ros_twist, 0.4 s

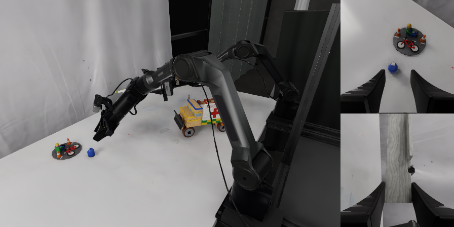R 581 -18 134, 80 56 -21, 31 -8 95, 38. L 518 347 86, 49 49 -72, 73 -68 3, 41. Camera -47 715 497, 50 -73 -47, -83 -56 0

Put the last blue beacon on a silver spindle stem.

right_twist: {linear: {x: 0.000, y: 0.000, z: 0.000}, angular: {x: 0.00, y: 0.00, z: 0.00}}
right_gripper: {position: 0.000}
left_twist: {linear: {x: 0.007, y: 0.015, z: -0.030}, angular: {x: 0.01, y: 0.01, z: 0.00}}
left_gripper: {position: 0.042}
